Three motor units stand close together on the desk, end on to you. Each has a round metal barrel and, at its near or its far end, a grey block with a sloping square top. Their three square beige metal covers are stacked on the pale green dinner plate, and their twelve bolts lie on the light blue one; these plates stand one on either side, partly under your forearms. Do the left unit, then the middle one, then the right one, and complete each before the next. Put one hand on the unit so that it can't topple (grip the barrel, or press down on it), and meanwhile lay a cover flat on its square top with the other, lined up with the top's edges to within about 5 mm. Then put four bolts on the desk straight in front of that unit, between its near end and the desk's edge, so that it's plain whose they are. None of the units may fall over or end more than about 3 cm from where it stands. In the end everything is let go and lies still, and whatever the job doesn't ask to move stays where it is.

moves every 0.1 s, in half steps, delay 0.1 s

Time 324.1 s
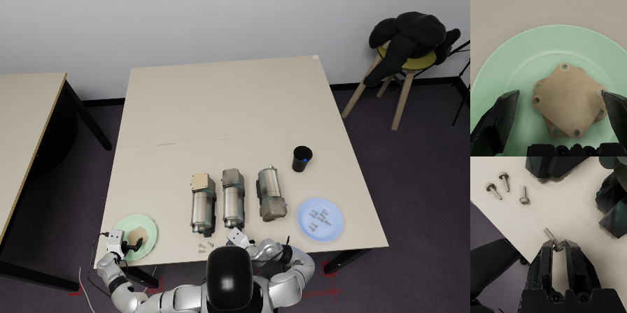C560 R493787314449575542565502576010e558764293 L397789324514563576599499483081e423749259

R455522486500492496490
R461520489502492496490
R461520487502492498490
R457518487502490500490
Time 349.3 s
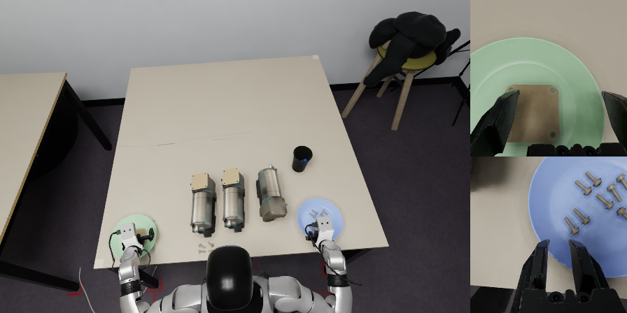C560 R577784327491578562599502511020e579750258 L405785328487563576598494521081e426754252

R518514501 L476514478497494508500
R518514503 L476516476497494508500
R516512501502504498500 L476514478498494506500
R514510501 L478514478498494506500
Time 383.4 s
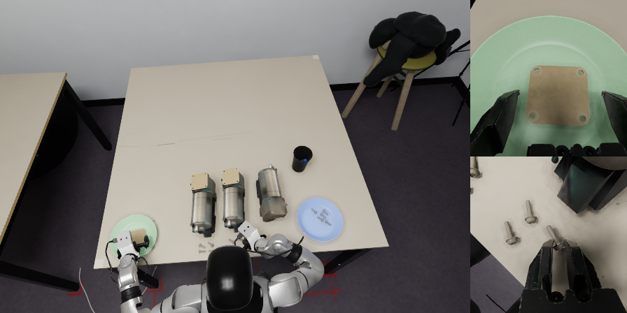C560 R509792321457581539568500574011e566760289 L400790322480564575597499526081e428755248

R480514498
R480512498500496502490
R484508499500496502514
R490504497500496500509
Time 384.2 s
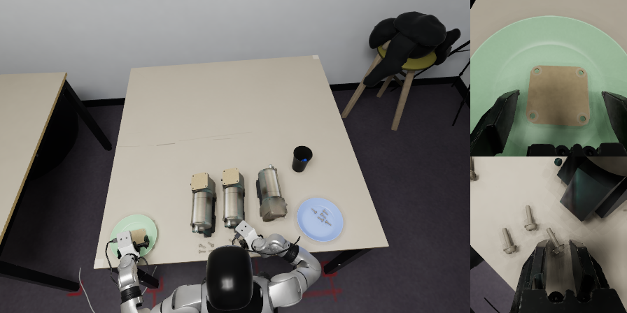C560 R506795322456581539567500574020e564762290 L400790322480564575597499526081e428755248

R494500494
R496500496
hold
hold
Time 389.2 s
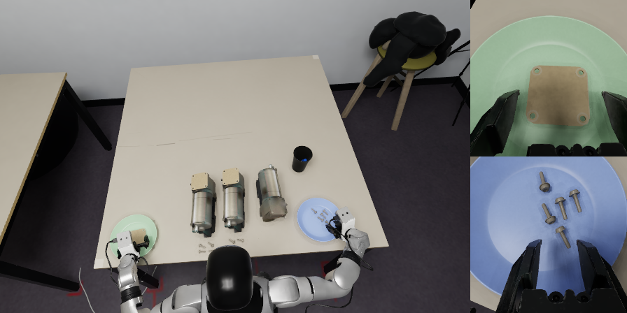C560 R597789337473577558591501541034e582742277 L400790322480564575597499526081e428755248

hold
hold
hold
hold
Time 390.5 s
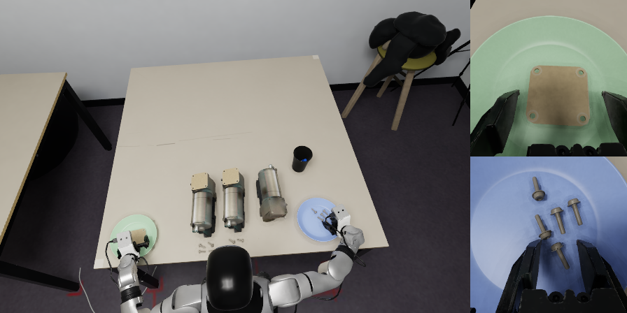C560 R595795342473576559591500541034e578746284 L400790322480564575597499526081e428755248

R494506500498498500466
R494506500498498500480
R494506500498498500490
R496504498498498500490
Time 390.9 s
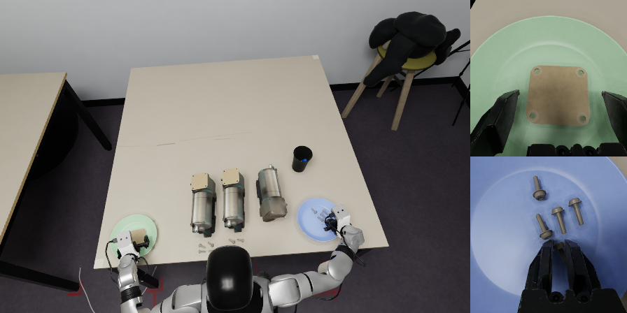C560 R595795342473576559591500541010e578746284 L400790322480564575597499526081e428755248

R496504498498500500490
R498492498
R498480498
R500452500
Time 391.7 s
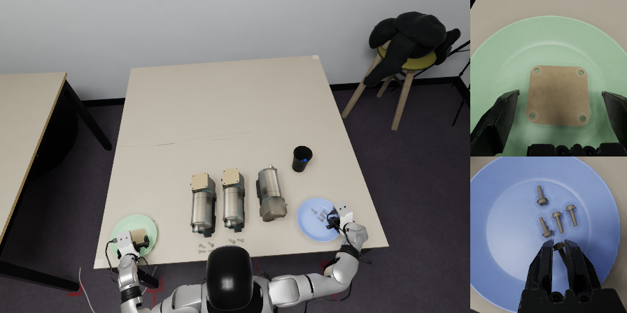C560 R595786341474578556591500542010e581741280 L400790322480564575597499526081e428755248

R498488506
R500488506
R500490506
R502492504
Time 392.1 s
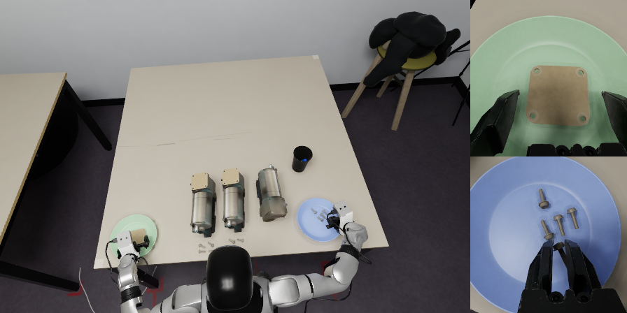C560 R595786341473577557591501542010e581740280 L400790322480564575597499526081e428755248

R502494502
hold
hold
hold
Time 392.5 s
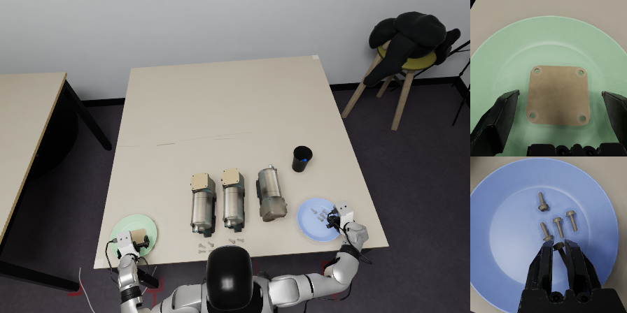C560 R595785342473577558591501542010e581740279 L400790322480564575597499526081e428755248

hold
R475492492500486500490
R449484484502472502490
R425484480504466504490
R417484483506466506490
R415488483506470504490
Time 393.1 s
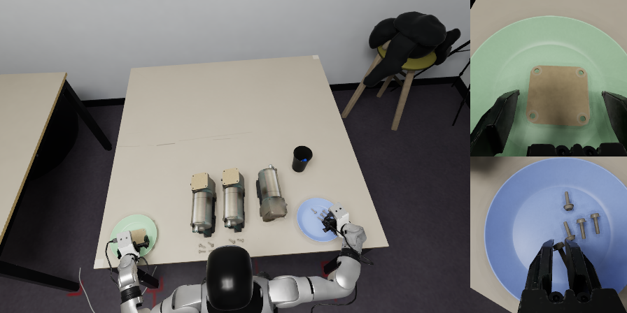C560 R585784337462577552583503556010e583738275 L400790322480564575597499526081e428755248

R415488483508472505490
R415492481506472504490
R415492483508474505490
R419496484506476502490
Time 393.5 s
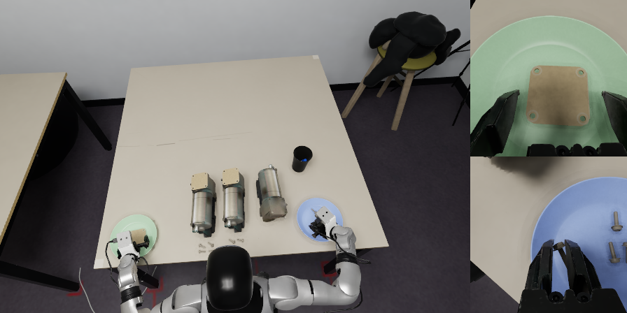C560 R571783333453575546572503569010e584736270 L400790322480564575597499526081e428755248

R419498480506476504490
R419500480504478504490
R420502476504478504490
R420506476504478502490
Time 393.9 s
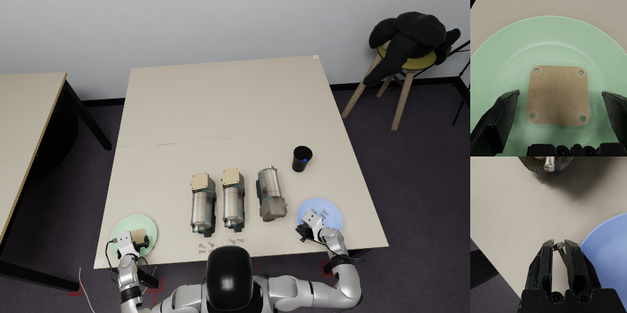C560 R557783329445573541561502579010e584735269 L400790322480564575597499526081e428755248

R422510474502480502490
R422512472500480502490
R422512472500480502490
R422514470502480502490e496528506
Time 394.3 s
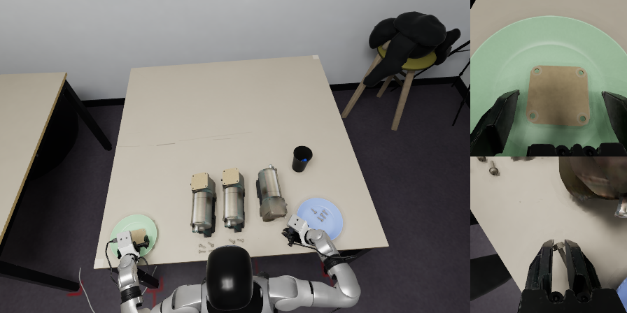C560 R545783326439571535552502586010e584736269 L400790322480564575597499526081e428755248

R422518470502480502490e493534509
R424520470500480502490
R424520470500480500490
R424522466500482500490
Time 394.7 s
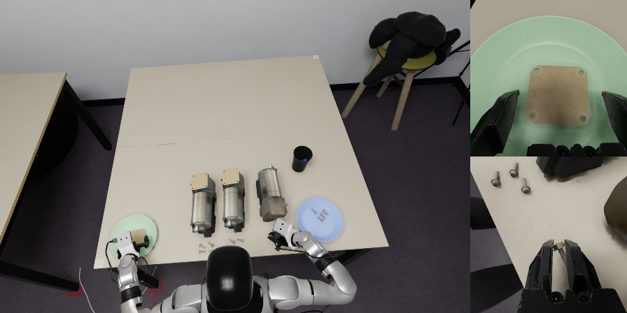C560 R529785322433569528539501592010e582742273 L400790322480564575597499526081e428755248

R424524466500482500490
R424524468500480500490
R428524468500480500490
R452520474500486500490
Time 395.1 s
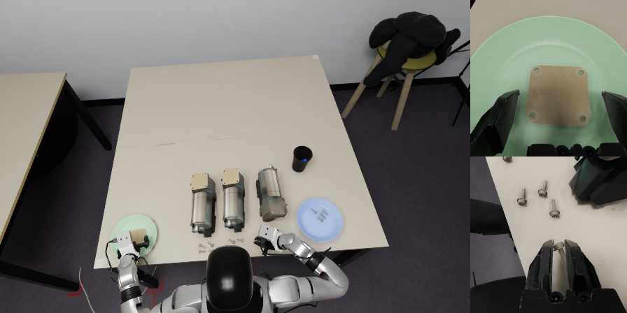C560 R516788317429568520529501596010e579748277 L400790322480564575597499526081e428755248

R460520479500488500490
R461518483502488500490
R459516485502488502490
R467516485502490500490
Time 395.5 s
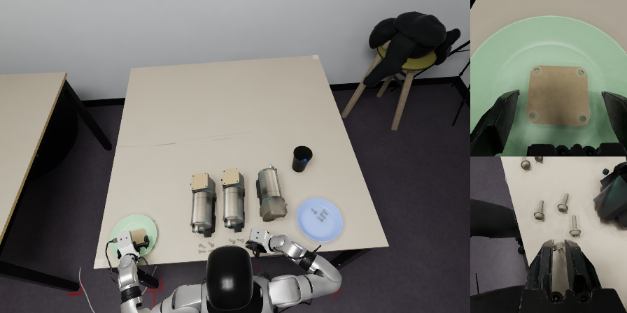C560 R510790315428567516523501597010e577752280 L400790322480564575597499526081e428755248

R477510490502494500490
R481510492
R482512495502496500490
R480512494
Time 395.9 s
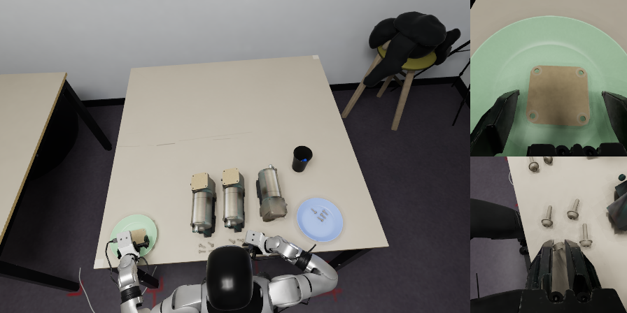C560 R506792313427567514520501598010e574755282 L400790322480564575597499526081e428755248

R482512495502494500490
R480510494502494502490
R480510494
R485506493
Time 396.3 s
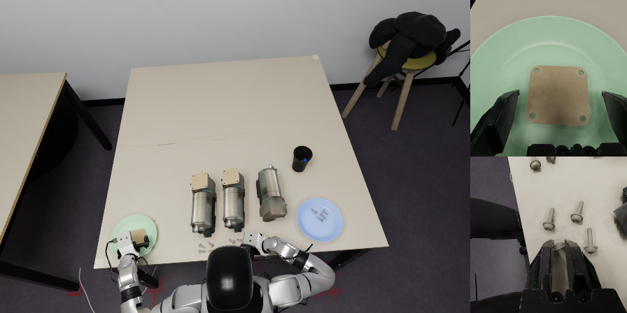C560 R504795313427568512518501598010e573756283 L400790322480564575597499526081e428755248

R488500495502496502514
R490498497504498502509
R490498497502498502506
R490498495
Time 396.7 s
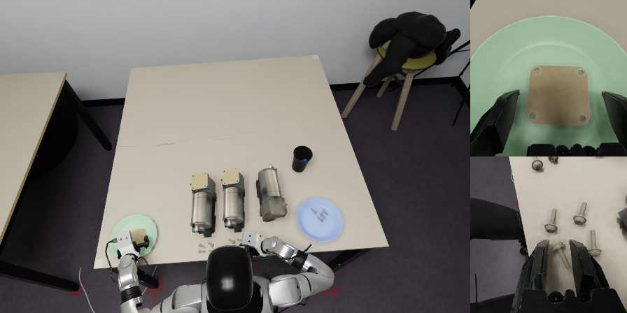C560 R504795313427568512518501598020e573757283 L400790322480564575597499526081e428755248

R490498495
R494498498
R496498498
hold
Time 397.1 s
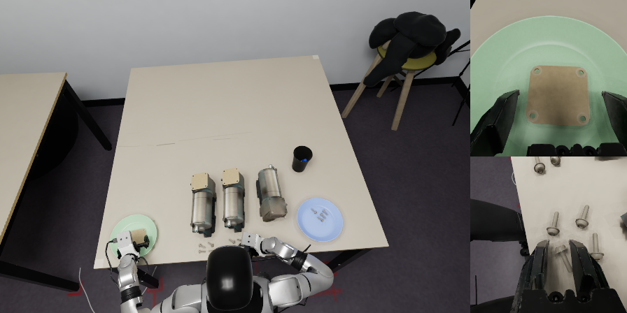C560 R503795312427567512517501599020e572757283 L400790322480564575597499526081e428755248

hold
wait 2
R500470500500500498500
R500440500500498496500
R500444498
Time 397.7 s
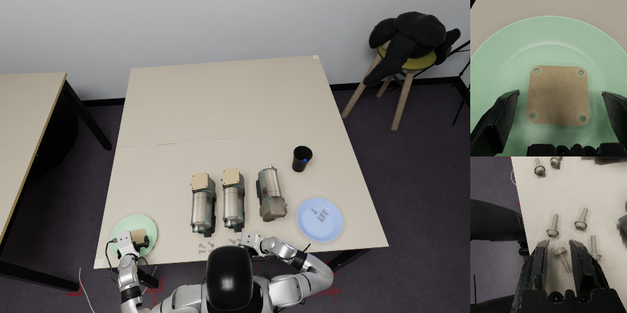C560 R503790313427568512516499599020e572756285 L400790322480564575597499526081e428755248

R506444504496498496500
R511438515495498492500
R511432519495498490500
R514436521493498489487
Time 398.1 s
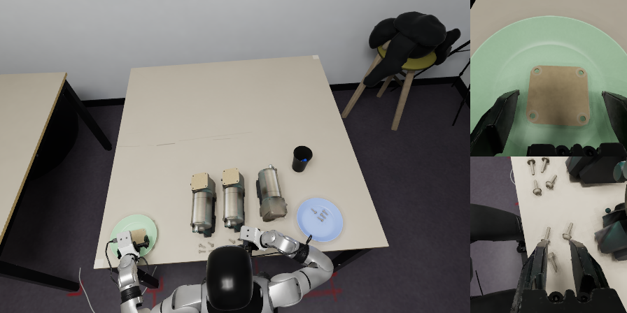C560 R503779316430570512514497599020e572751291 L400790322480564575597499526081e428755248

R520438528493498489487
R520448530493500491495
R521452534492504493500
R523452540492504493500
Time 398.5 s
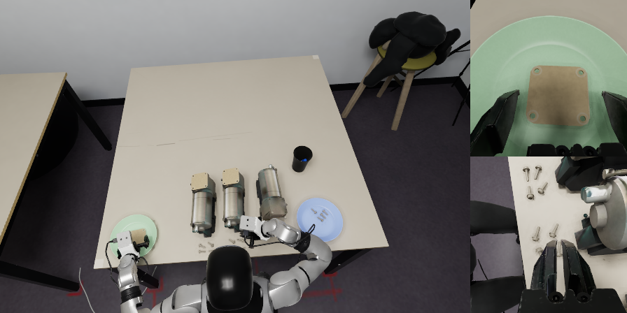C560 R506769320434575509511498599004e570743298 L400790322480564575597499526081e428755248

R528448550494506494500
R530454555494508496500
R533458561496510498500
R535460565498510498500
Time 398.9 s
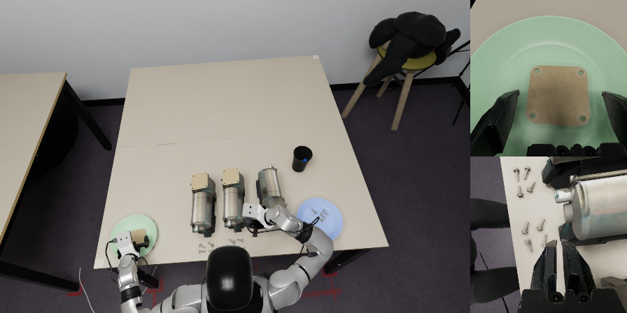C560 R510760329437577508513500599004e570735302 L400790322480564575597499526081e428755248

R537464569498512500500
R539468569500514502500
R543472572500516504500
R545472572502516506500
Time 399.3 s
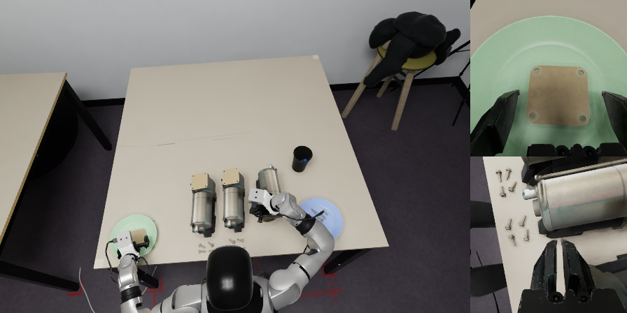C560 R515756338438578510518501598004e569730303 L400790322480564575597499526081e428755248

R546476574503516508500
R547480572503516508500
R547486572505516510500
R547488572505516510500
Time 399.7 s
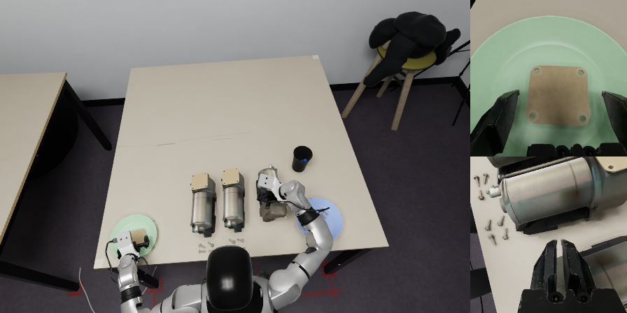C560 R523753351436575517527502596004e567729305 L400790322480564575597499526081e428755248

R532490549505512508500
R531492543505512508500 L498510506500504500500
R529496538505510508500 L495518512500506500500
R531496543505512508500 L493524511500506500500
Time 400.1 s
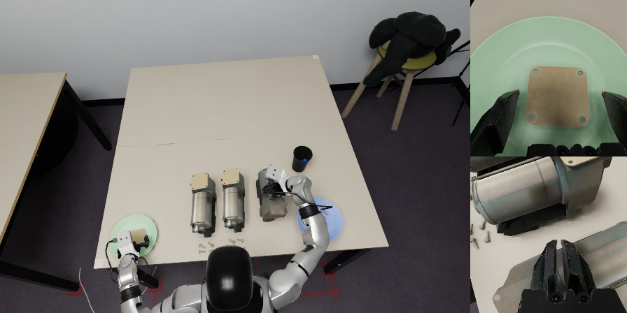C560 R528754359434572522534502594004e565729307 L400791323482563575597499525081e428756249

R522492530506508506500 L496518506
R518496523504508504500 L498514502
R515500519504508504500 L500510502
R513500519504508504500 L500510502
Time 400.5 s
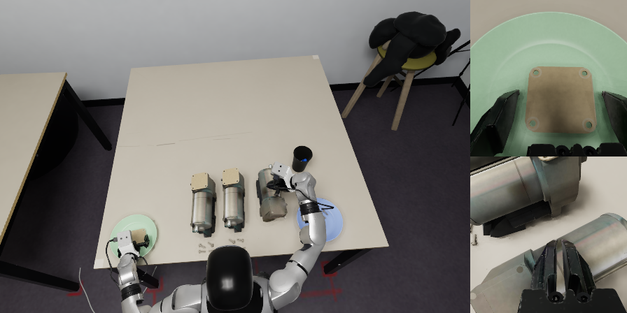C560 R531755364433570526538502593004e563730308 L399793324483563575597499523081e428756250

R513498517504506504500 L502510500
R513498517504506504500 L502508500
R513498517504506504500 L502506502
R511498517504506504500e498490502 L500508502
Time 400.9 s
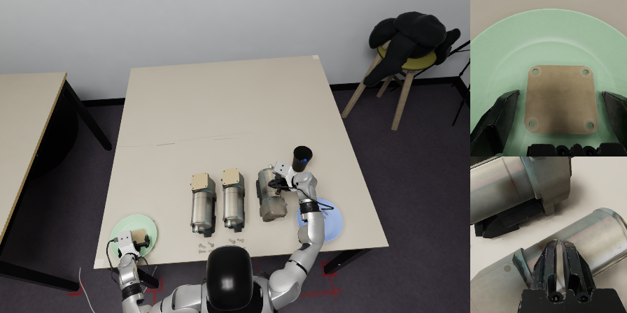C560 R533757366433569528540502591004e562730309 L399794324483563575597499523081e428757250

R509494515504506504500e498488502 L502508502
R505492508504504506500 L502506500
R504490504504502504500
R502488504
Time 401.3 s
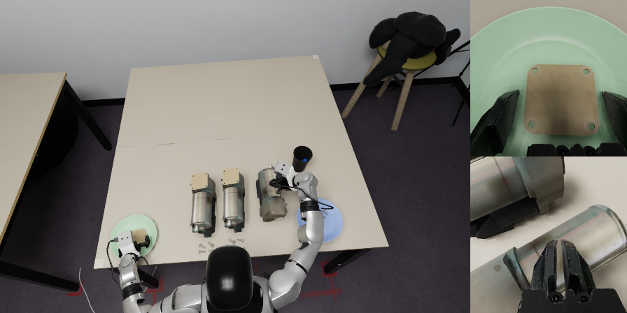C560 R534758367434569530542501591004e562730309 L399795324483563575597499523081e428757251

R502488504
R502488504
R502490502
R500492502
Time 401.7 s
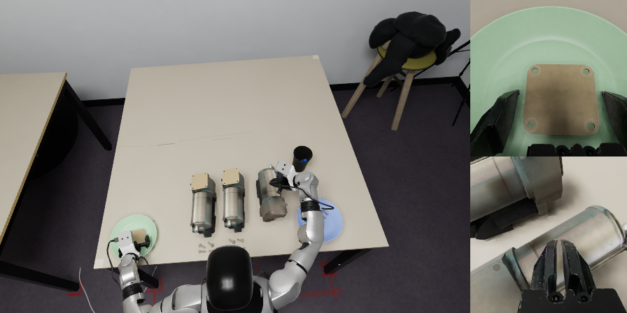C560 R534757367433568531542501591004e562730309 L399795324483563575597499523081e428757251

R500494500
R500496500
hold
hold
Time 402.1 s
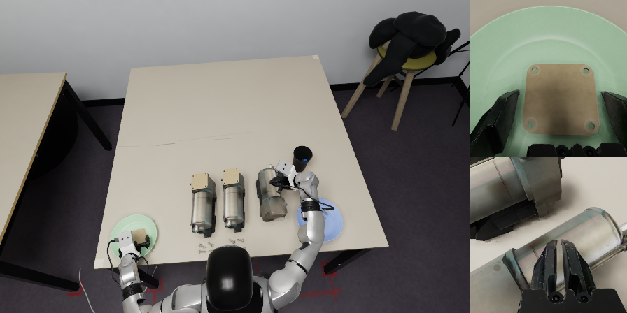C560 R534757368433567531542500591004e562730309 L399795324483563575597499523081e428757251

hold
R502516504
R504532506
R506536504
R510532501
R508526499
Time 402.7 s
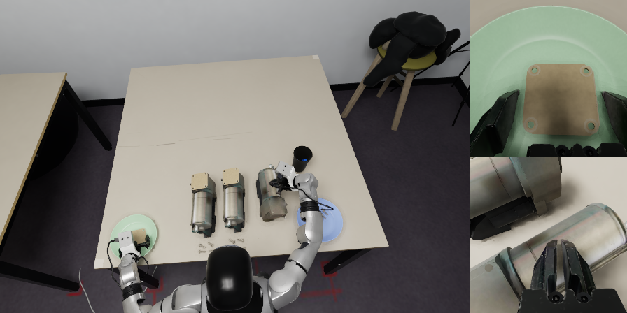C560 R535761368432567531542500591004e561732309 L399795324483563575597499523081e428757251

R506524498
R504522496
R504520496
R504518496 L500500500500500500460
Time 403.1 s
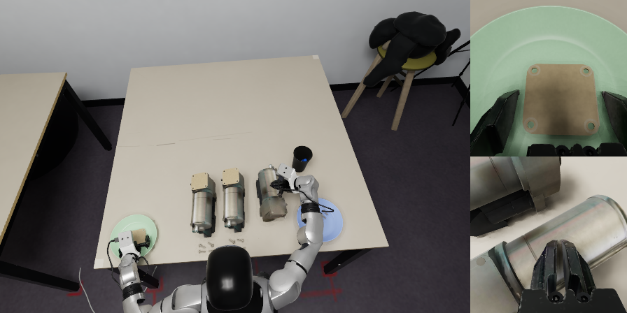C560 R536763368432566532542499591004e562733309 L399795324483563575597499523081e428757251

R504518496 L500500500500500500460
R504518496494502498500 L500500500500500500460
R504518496494502498500 L500500500500500500460
R504518496494502498500 L500500500500500500460
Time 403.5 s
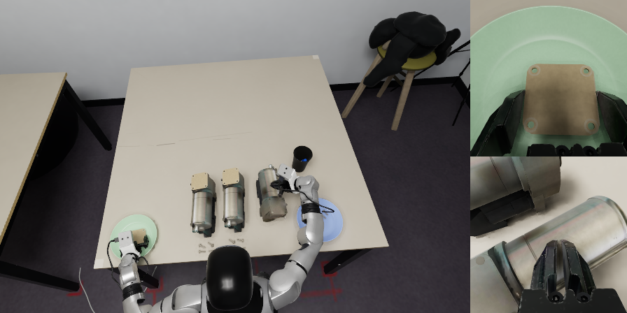C560 R536763368432566532542499591004e562733309 L399795324483563575597499523070e428757251

R502518496494502498500 L500492500
R502518496494502498500 L500484500
R504518496494502498500 L500476500
R504518496 L500470502
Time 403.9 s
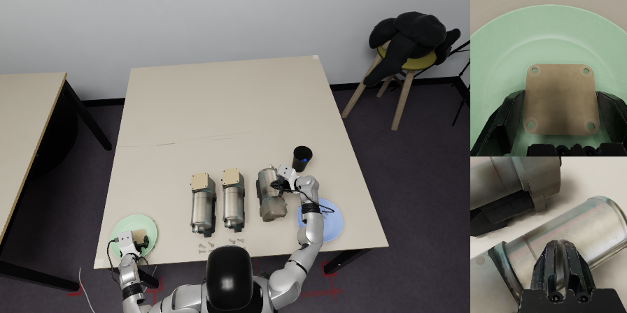C560 R536763368432566532542499591004e562733309 L400795323484565575597499523070e428757250

R502518496 L498468506
R502516496 L498470504
R502518496 L498472504
R502518496 L498472504
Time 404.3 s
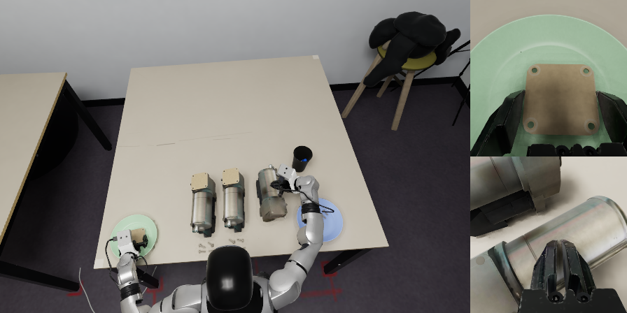C560 R536763368432566532542499591004e562733309 L399792324484564575597498523070e427755250

R502518496 L500474504
R502518496 L498480504
R504518496 L500486504
R504518496 L498490504
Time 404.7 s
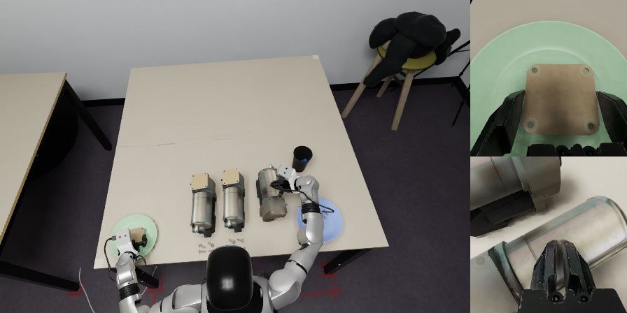C560 R536763368432566532542499591004e562733309 L400789324484564575597498523070e427754250

R502518496 L498490504
R502518496 L498490504
R502518496 L498490504
R504518496 L498490504
R502516496 L500494502
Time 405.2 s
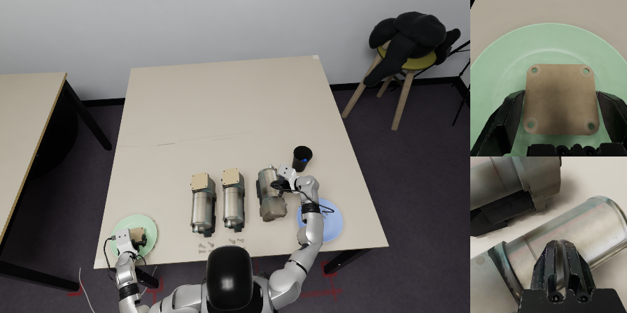C560 R536763368432565532542499591004e562733309 L399788324483564575597499523070e426754250

R502518496
R504518496
R504516496
R502518496
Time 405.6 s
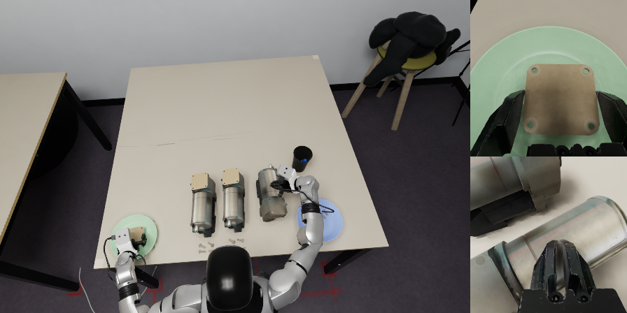C560 R536763368432565532542499591004e562733309 L399788324483564575597499523070e426753250

R502518496 L513480509502516500490
R504516496 L527460520502532502490
R504516496 L544450526504540502490
R502518496 L552452524506538502490
R504518496 L560456523508538501490
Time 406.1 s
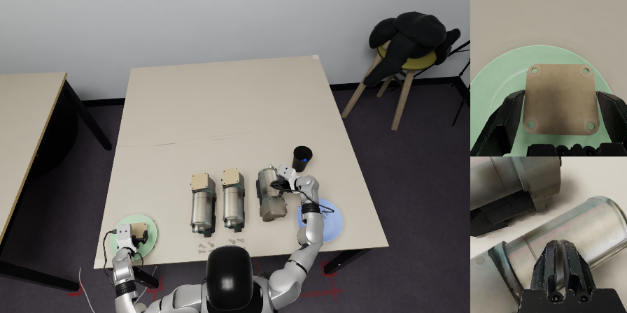C560 R536763368432565532542499591004e562733309 L406781328498562578600500502070e424749251

R504518496 L564454523510538501490
R504518496 L567456521508536501490
R504518496496502498500 L569456521508534501490
R502518496 L571460522508534499490
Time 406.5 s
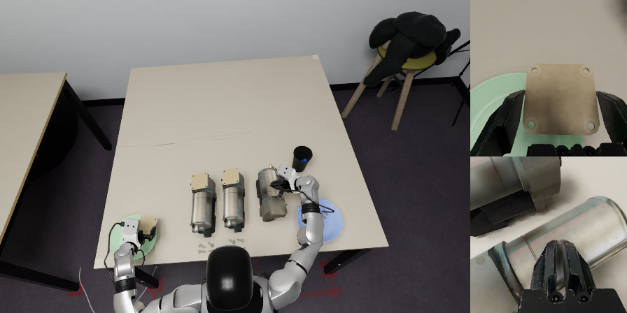C560 R536763368432565532542499591004e562733309 L416774331514558580598501482070e423746253

R504518496494502498500 L571464520508532499490
R504518496494502498500 L573468516506532496490
R504518496494502498500 L575470514504532496490
R502516496496502496500 L575472514502530498490
